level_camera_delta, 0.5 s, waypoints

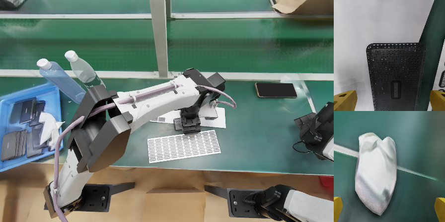R 535 528 136, 74 64 18, 26 -3 -96, 93. L 71 551 205, 1 100 0, 14 0 -99, 74. Camera 579, -2 91 41, 100 2 0

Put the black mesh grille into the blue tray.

R500484508503490497501 L496511496499501502499
